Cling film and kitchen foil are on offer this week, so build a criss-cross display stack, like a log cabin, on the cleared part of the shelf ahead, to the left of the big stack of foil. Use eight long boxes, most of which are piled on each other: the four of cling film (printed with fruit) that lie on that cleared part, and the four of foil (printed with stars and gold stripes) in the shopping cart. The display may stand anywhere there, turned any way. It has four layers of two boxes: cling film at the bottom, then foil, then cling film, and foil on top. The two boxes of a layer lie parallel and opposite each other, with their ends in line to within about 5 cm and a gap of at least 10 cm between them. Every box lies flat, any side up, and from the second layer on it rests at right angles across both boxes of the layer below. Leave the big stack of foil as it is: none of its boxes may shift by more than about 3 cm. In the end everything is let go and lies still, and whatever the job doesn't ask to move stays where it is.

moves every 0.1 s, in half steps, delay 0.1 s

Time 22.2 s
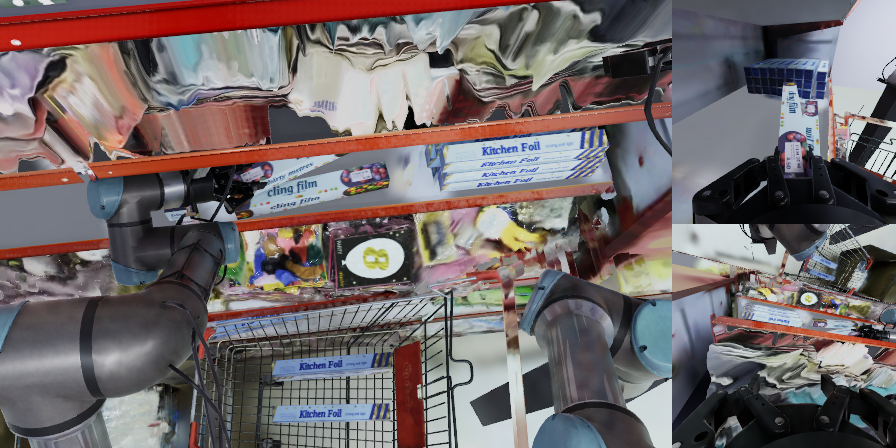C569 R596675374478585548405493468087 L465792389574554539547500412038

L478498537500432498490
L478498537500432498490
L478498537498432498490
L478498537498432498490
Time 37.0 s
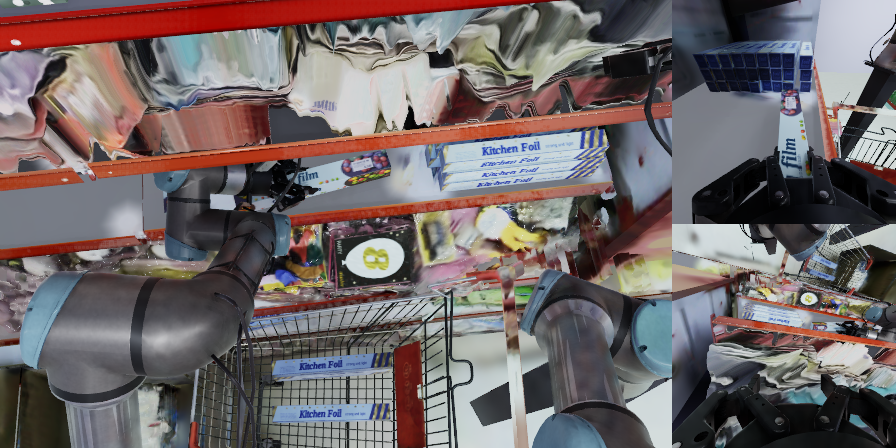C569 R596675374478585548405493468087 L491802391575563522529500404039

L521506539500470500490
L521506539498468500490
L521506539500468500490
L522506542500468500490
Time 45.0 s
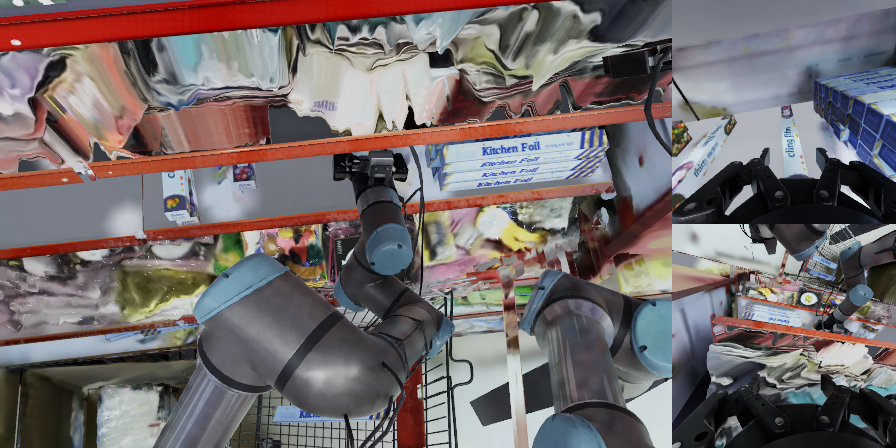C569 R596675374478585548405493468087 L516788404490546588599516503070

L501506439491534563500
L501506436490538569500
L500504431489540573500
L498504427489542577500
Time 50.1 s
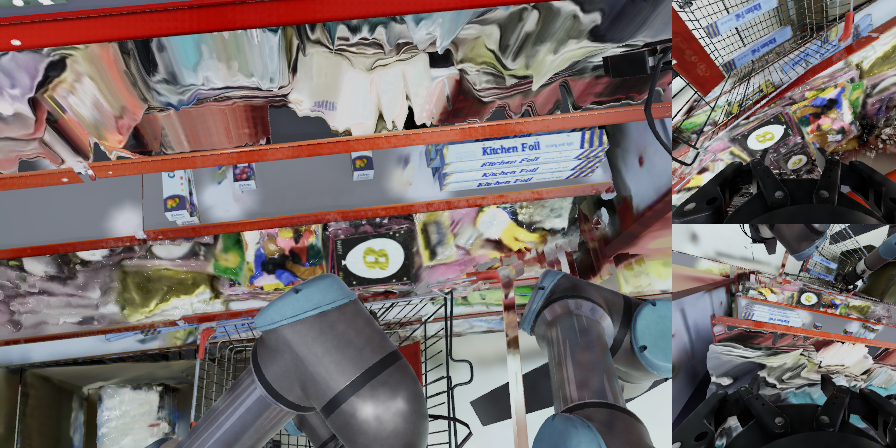C569 R596675374478585548405493468087 L506834338497578563411469534070

L475612424466582556500
L473606423466580552500
L473598423467578546500
L472590425470574542500
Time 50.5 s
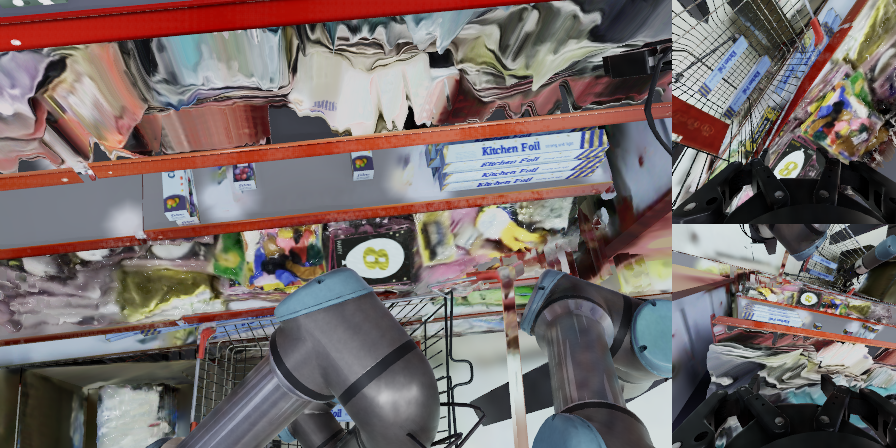C569 R596675374478585548405493468087 L503847329497585552438457566070

L472582429471570536500
L473574433473564532500
L474564440476558527500
L477556446478552523500
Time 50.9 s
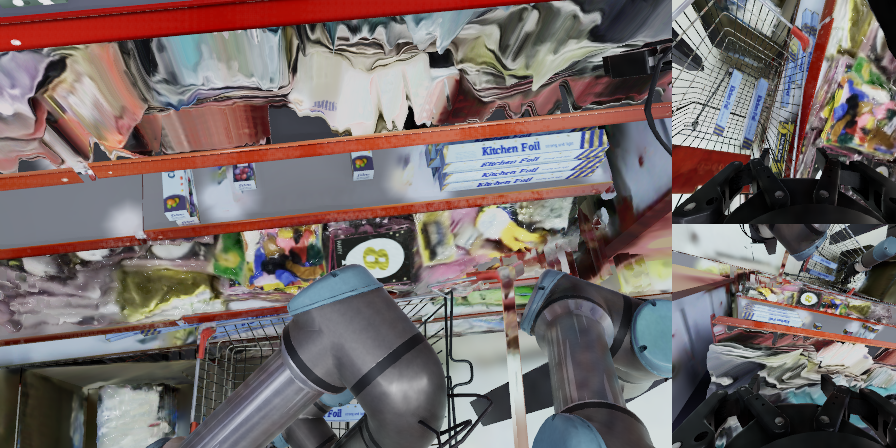C569 R596675374478585548405493468087 L500857320496590542468459585070

L481546453481544519500
L483536461486534514500
L488526472490524511500
L492518483493514507500
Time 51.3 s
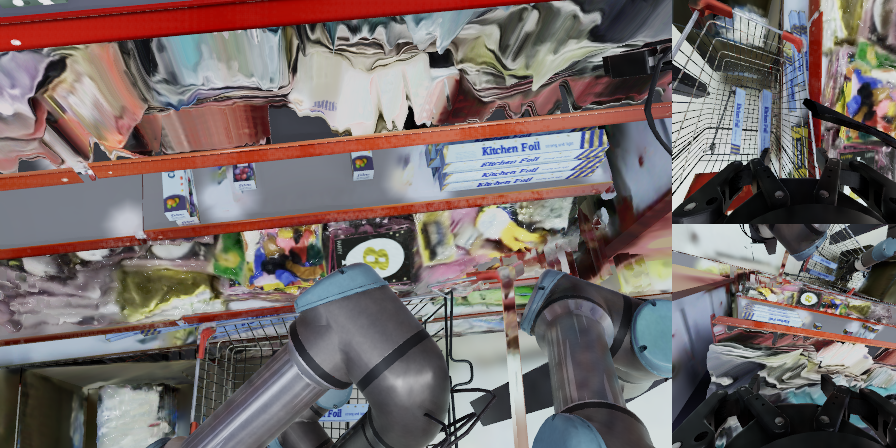C569 R596675374478585548405493468087 L497863314496593536489464593070

L495510489495508503500
L497506493
L499504496
L498504498
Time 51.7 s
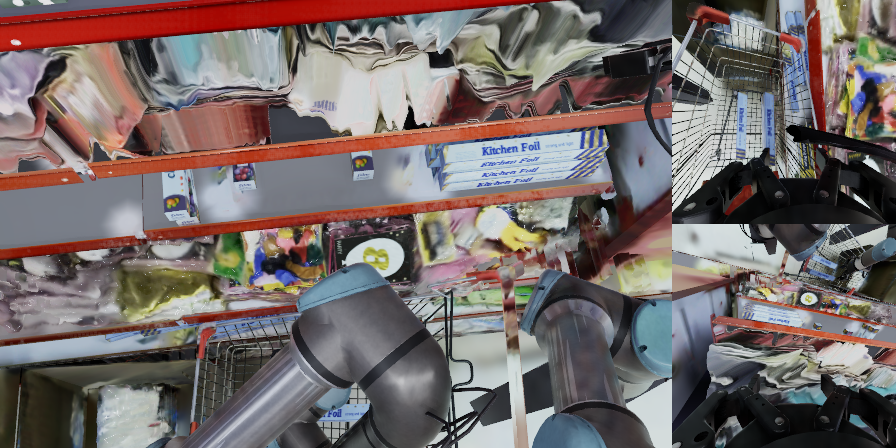C569 R596675374478585548405493468087 L497864313496594534494466594070

hold
hold
hold
hold
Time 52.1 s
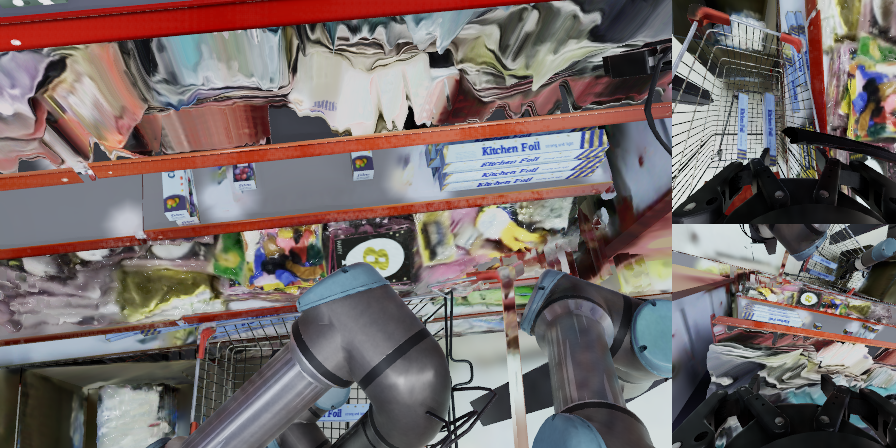C569 R596675374478585548405493468087 L496865312496594534494466594070

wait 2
L503510505
L511544510496500499500
L520592517488500500500
L527648526480500501500
L530702531472500500500
L527746534468500499500
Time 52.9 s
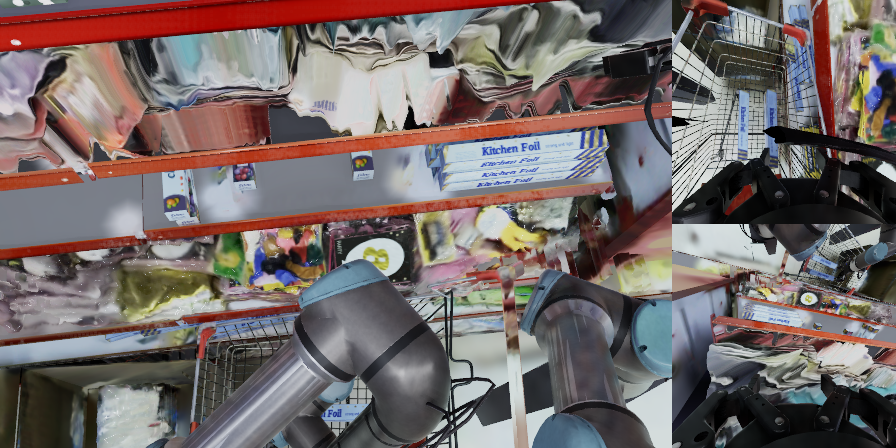C569 R596675374478585548405493468087 L499875314496595530494470595070

L519700525474500498500
L513718522472500498500
L504726517470500496500
L498742512468498495500
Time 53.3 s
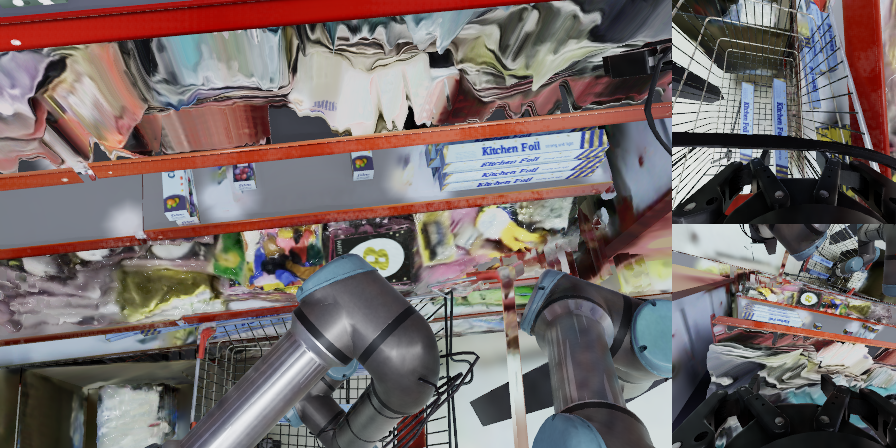C569 R596675374478585548405493468087 L501901318496598518494482598070

L491738505469498493500
L486710498471498494500
L486660496479498495500
L489604494484500496500
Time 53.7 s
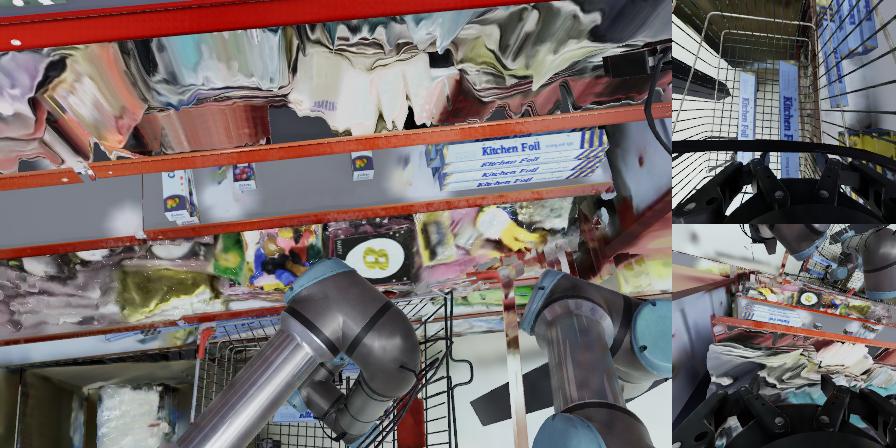C569 R596675374478585548405493468087 L501929319498600505493495600070

L492560497492500497500
L496532497
L498514498
L500506498
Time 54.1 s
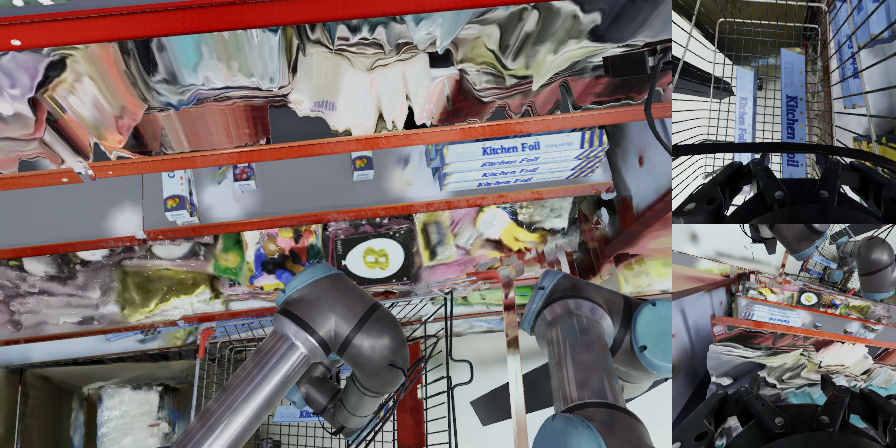C569 R596675374478585548405493468087 L500939319500600500492499600070

hold
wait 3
L500512502
L498524502500498500500
L497528504
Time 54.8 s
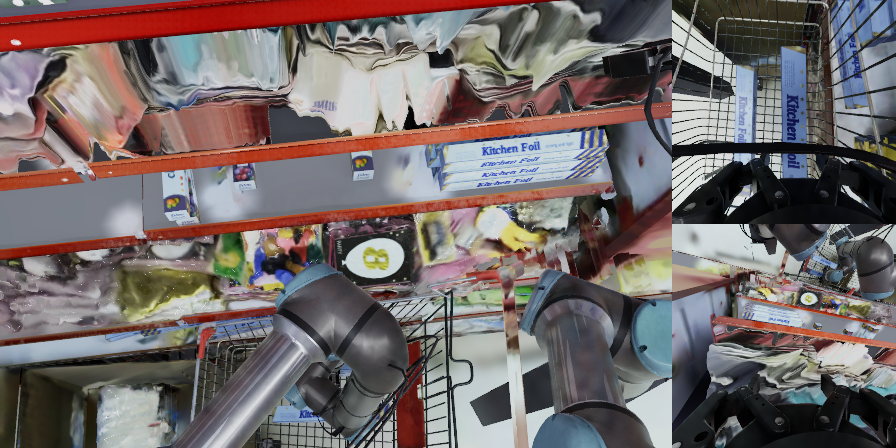C569 R596675374478585548405493468087 L500940319500600500492500600070

L498526502
L498524502
L498520502
L498520502
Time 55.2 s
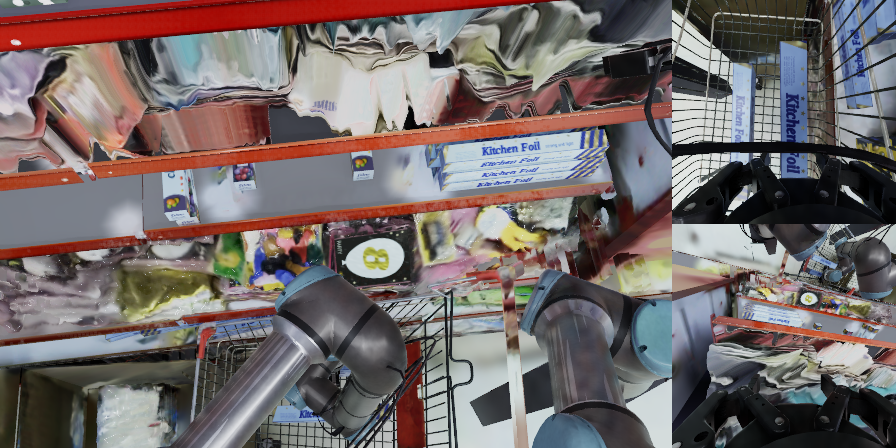C569 R596675374478585548405493468087 L500943319500600500492500600070

L498518502
L498518502
L498518502
L498518500
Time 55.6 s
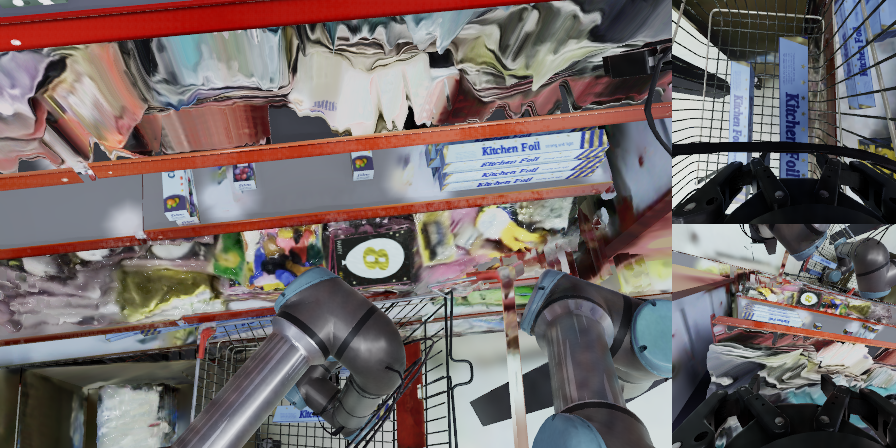C569 R596675374478585548405493468087 L500945319500600500492500600070

L500514500498500502460
L500508500498500502460
L500504500500500500460
L500500500
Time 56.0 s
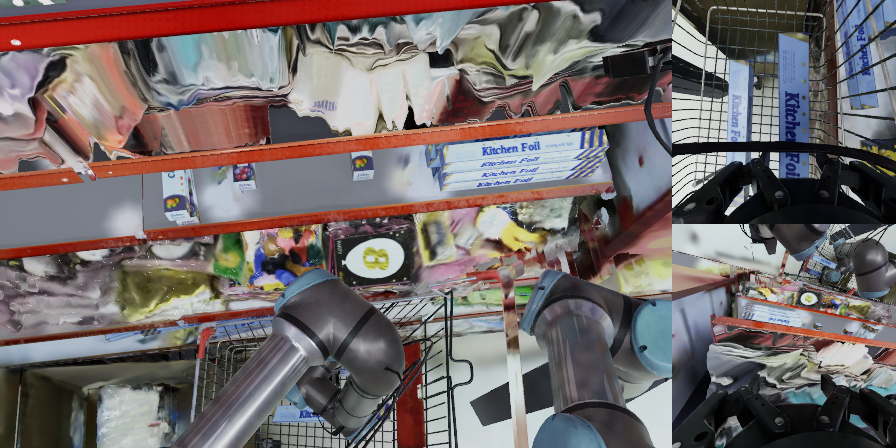C569 R596675374478585548405493468087 L500947319500600500492500600067

L498498500500500500460
L500498500500500500460
L498498500500500500464
L498496500500500500466
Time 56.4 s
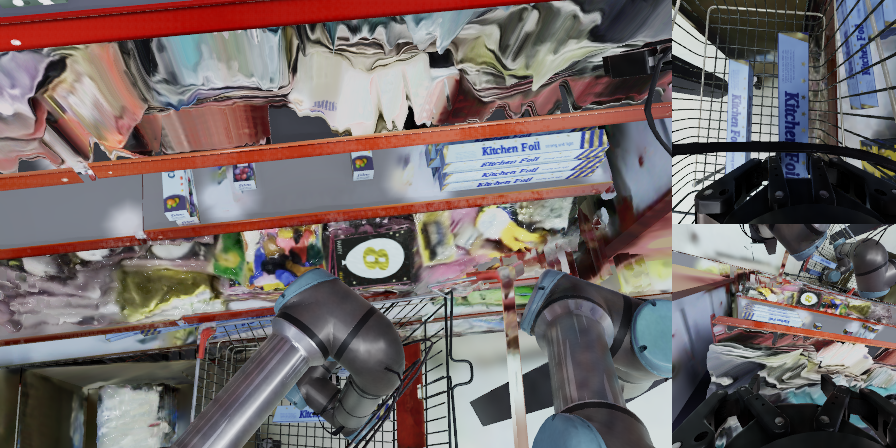C569 R596675374478585548405493468087 L500947319500600500492500600034

L494474497500500500466
L491454495500500500466
L485410492
L481374489
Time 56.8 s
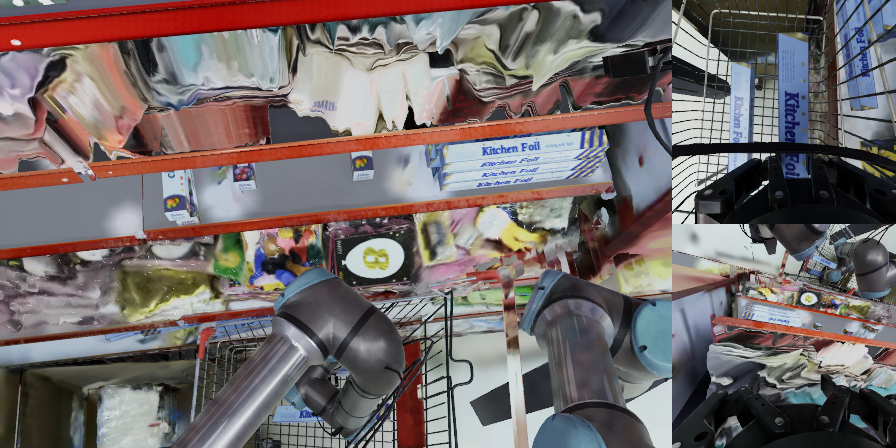C569 R596675374478585548405493468087 L499945318500600500492500600034

L472344482
L467326477
L473362480
L469358479500498500490
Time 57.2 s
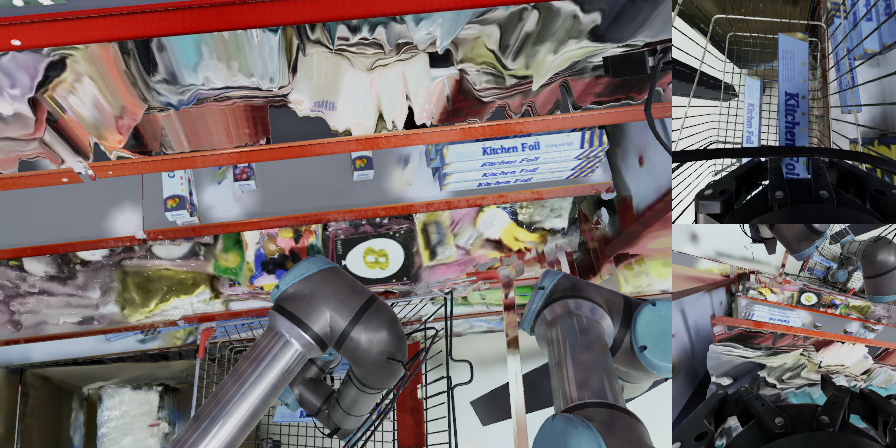C569 R596675374478585548405493468087 L496928316500600500492500600034

L465354477502496500490
L464336487508496501490
L464322495514496502490
L474360500512498502490
